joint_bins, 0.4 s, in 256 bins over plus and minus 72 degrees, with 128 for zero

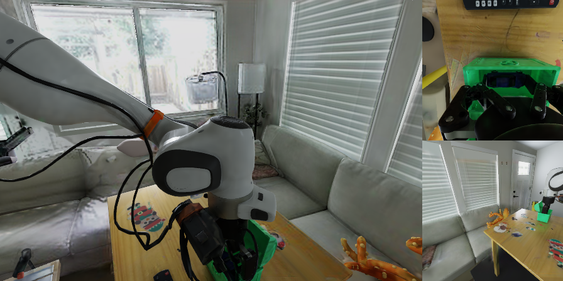R joints 0 6 -22 -123 4 129 -23, 515 -205 34, 0 -1 -100, 1 100 -1, 76. Camera 315 -482 480, 46 81 -37, 86 -50 -2

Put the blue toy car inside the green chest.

128 128 128 128 128 128 128 105
